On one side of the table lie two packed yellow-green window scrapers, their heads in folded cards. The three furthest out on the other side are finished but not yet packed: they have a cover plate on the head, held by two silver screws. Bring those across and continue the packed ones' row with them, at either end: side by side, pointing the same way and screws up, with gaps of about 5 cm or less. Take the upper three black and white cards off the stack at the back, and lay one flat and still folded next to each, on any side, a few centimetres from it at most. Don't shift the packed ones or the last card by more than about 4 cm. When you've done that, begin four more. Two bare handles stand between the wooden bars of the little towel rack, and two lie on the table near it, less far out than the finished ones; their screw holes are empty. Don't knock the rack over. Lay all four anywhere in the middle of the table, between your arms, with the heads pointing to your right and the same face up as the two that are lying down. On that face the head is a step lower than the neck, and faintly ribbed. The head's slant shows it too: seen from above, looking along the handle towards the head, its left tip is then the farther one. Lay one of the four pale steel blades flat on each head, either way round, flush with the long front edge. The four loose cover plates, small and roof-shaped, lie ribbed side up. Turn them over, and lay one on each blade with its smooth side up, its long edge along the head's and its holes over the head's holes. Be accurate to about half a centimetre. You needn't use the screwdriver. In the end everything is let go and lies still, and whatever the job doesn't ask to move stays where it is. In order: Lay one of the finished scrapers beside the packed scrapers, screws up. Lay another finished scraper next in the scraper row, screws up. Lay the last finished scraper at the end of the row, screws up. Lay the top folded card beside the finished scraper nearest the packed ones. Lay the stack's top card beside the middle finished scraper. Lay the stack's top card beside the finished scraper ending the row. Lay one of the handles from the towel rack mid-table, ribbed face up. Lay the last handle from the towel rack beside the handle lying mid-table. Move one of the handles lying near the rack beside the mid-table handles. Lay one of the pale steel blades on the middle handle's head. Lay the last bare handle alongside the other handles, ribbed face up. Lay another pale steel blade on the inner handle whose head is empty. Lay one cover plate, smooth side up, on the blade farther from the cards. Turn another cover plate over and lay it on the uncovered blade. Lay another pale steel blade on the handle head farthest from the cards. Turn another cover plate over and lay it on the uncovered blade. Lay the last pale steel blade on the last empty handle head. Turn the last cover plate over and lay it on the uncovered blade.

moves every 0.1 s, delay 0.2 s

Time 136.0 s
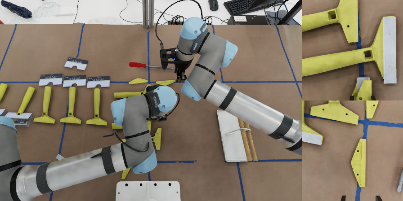C569 R537683356500600499489501599048 L501692303487599506598514489026

L498488502501500500507
L498476502
L495456501501493487500
L491440499501487474500
